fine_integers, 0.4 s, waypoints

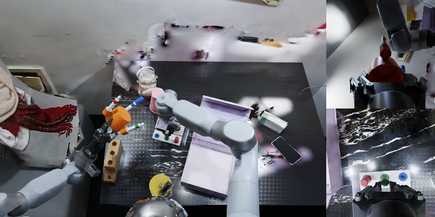R 548 -25 42, -2 -1 -100, 31 95 -2, 19. L 487 181 309, 59 -63 50, 36 -36 -86, 84. Camera -31 -5 1344, 49 0 -87, 3 -100 1
54798,-2515,4249,-4832,-30848,274,1901,48665,18123,30912,-4659,12203,-21123,8439

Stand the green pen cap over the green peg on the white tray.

54737,-2557,4007,-4697,-30869,281,3448,48667,18143,30900,-4646,12229,-21133,4323
